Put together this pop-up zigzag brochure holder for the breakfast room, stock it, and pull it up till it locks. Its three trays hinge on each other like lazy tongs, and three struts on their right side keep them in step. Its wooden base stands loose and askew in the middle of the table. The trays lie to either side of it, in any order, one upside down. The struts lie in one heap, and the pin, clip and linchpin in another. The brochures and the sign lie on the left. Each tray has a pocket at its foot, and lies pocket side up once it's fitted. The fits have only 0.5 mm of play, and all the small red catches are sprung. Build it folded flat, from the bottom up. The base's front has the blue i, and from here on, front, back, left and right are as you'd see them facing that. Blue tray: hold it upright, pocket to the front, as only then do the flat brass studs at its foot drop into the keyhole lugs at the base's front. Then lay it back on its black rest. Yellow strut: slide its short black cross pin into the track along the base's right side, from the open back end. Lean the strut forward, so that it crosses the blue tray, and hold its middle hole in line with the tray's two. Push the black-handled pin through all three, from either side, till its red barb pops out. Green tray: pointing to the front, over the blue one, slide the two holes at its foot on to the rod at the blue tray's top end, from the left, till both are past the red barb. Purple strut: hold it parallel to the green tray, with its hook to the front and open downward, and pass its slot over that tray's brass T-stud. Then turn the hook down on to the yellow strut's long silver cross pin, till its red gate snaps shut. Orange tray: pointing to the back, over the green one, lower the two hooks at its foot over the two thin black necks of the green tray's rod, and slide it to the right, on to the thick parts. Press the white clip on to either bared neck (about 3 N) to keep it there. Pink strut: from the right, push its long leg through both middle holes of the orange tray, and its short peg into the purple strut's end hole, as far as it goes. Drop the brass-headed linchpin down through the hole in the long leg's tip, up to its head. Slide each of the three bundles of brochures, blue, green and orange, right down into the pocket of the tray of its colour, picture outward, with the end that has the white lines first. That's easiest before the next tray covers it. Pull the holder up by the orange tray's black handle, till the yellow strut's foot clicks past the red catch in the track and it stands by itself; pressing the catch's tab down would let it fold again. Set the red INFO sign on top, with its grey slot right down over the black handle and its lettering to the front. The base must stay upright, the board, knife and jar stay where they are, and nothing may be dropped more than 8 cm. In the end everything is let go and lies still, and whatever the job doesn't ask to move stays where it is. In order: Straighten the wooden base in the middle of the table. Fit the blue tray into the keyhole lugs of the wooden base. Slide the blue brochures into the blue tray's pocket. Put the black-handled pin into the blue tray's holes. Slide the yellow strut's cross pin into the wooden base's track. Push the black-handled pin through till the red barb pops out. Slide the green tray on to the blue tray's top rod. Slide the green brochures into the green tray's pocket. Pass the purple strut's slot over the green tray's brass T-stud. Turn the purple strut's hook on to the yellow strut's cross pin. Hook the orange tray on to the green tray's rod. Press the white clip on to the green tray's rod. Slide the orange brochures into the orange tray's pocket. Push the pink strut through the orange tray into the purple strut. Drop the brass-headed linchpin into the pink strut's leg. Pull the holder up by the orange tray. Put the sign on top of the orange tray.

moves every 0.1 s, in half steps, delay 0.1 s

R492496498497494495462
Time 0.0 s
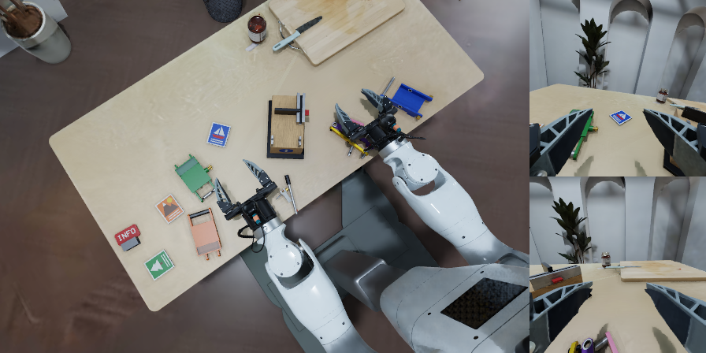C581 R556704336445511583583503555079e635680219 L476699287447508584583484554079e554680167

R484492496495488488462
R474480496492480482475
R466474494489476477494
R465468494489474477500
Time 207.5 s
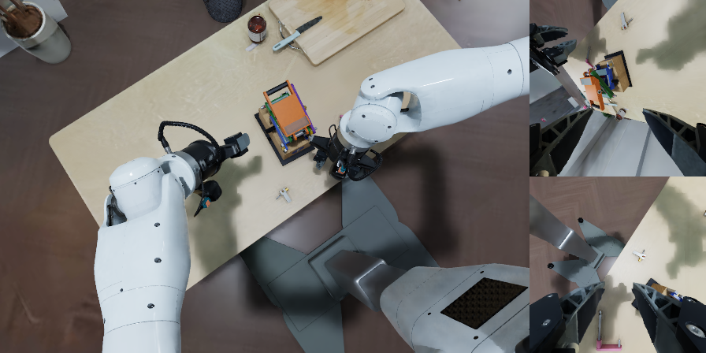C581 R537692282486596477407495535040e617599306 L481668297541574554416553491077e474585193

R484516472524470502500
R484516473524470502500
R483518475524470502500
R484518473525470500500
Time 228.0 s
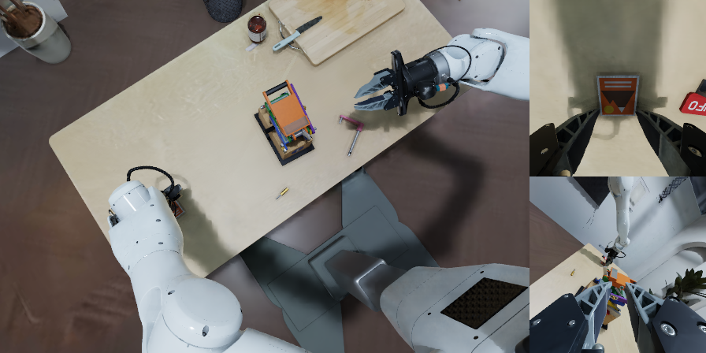C581 R549669319407515467466430563018e664625294 L428726268490599513421500439055e475609215

R497506487515492496522 L500450500
R494504484519490496513 L507430512503500503490
R492502482521490497500 L519426523505502503490
R492502482522490495500 L528426527508504502490
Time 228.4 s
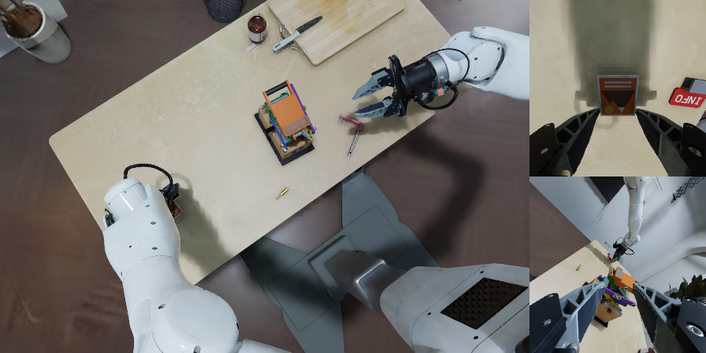C581 R549671316410524463459424551040e664624294 L430716269489599513421499439055e475601212

R495498488513494499500 L514452518506502501490
R496500491513494499500 L518456519506500501490
R499508485517490496500 L527448523503502503490
R498506483520488494500 L535434535505504503490
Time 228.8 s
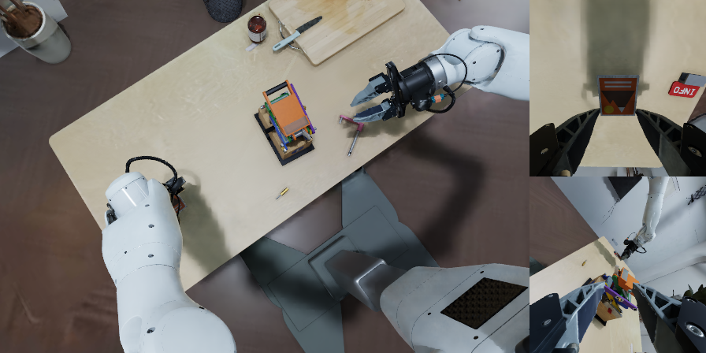C581 R549673313413531461454420540040e664624294 L435706272488598516420500440055e475593209

R496500491513494497500 L523456526
R501504494513494497500e503508497 L525456525505502503490
R507512496517490496500e503508497 L532448528505502503490
R508514494519488496500 L539436536508504502490
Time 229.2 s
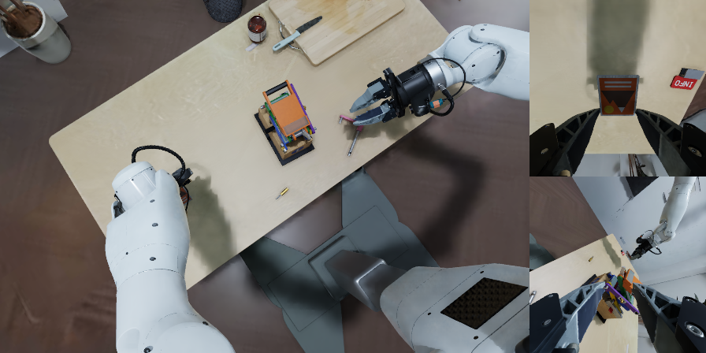C581 R550675312417539461449418527040e665624294 L441697276486597518419500441055e477587207

R503508495513492499500 L524456526506504501490
R503506495513492497500 L525458525
R507512496518490494500 L532450528503502503490
R509512498522490495500 L542436539507504506490e511470488
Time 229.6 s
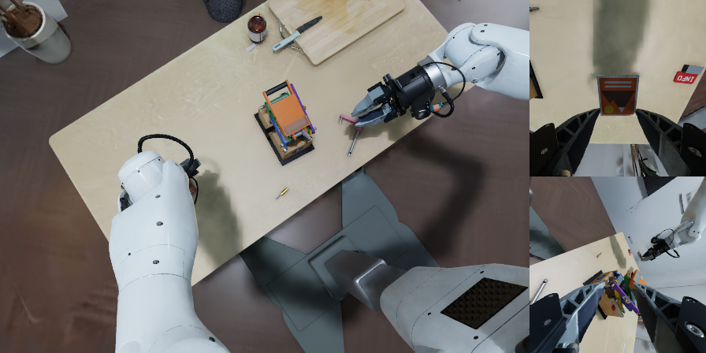C581 R551678312420545460446418516040e665624293 L446690280486597520418500442055e478582206

R504504499513494499500 L526456527505504503490e505484489
R504504499513492499500 L530460528506502501490
R509512498517490496500 L536454529506502501490
R511512498520490494500 L546442540507504504490
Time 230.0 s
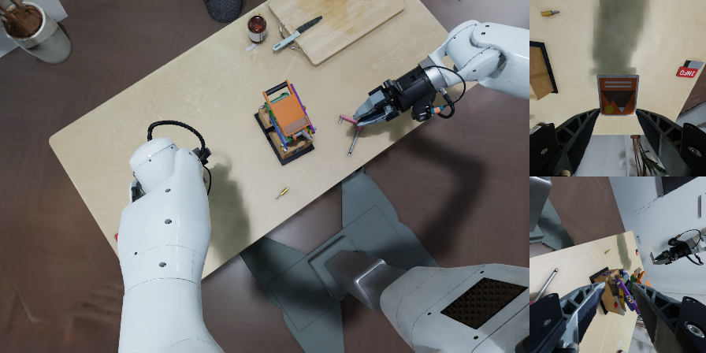C581 R553681312425554462442419500040e665624293 L454681286485596524417501444055e480577205

R506504499511494497500 L526460527505502503490
R504504501513492499500 L530466528503504503490
R508510502519490496500 L540462532503504503490
R510512500520488494500 L553450544505504503490
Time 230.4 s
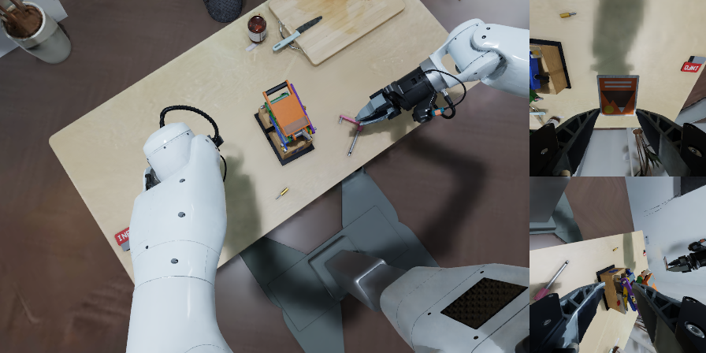C581 R555683313429561465440421487040e666624293 L460674291483595526416500445055e483573206

R507504498511492497500 L532466528505502503490
R504504499513492499500 L534472531505504503490e509492506
R510510502519490496500 L545474536
R512512501520490494500 L561468546506504501490
